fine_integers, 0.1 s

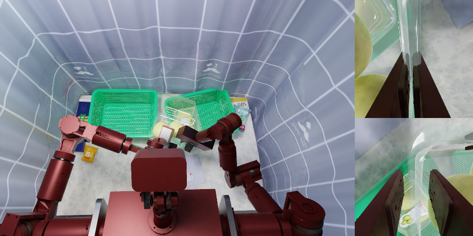R 342 -85 160, 13 35 -93, 35 86 37, 21. L 339 -1 153, 26 -11 -96, -89 35 -29, 2. Camera 70 -26 1187, 35 -2 -94, -2 -100 2
34238,-8496,16032,5742,29684,5762,2063,33897,-103,15257,-16676,24493,-3641,187

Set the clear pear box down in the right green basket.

34321,-8462,15856,5746,29681,5752,1968,34207,94,15267,-16765,24394,-3606,0
